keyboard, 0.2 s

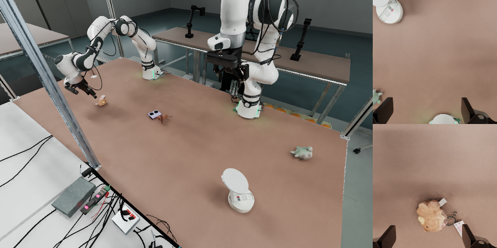R -736 780 1213, 17 95 25, -82 0 57, 89. L 189 399 713, 11 99 8, -78 4 62, 89. Camera 892, 0 66 75, 100 0 0

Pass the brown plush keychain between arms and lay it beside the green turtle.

R> d1 f3 w1
